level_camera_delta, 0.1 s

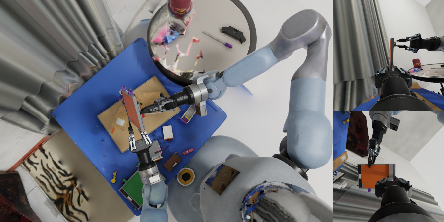R -83 902 137, -90 -24 -35, 37 -87 -34, 18. L -128 1010 119, -30 -20 93, 91 24 34, 24. Camera 1304, 0 99 15, 100 0 0

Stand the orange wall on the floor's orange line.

R500500500500500500482 L500500503500500500501
